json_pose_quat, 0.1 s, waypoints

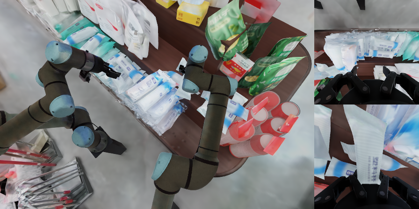R 712 193 370, 21 17 -96, -43 90 7, 70. L 377 454 525, 49 1 -87, -2 100 0, 88. Camera 236 -54 1188, 22 29 -93, 71 -71 -5
{"right": {"position": [0.712, 0.193, 0.370], "rotation": [0.123, -0.216, 0.967, 0.061], "gripper": 0.070}, "left": {"position": [0.377, 0.454, 0.525], "rotation": [0.251, -0.010, 0.968, 0.005], "gripper": 0.088}}

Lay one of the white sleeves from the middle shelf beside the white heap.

{"right": {"position": [0.712, 0.192, 0.369], "rotation": [0.128, -0.216, 0.966, 0.062], "gripper": 0.029}}
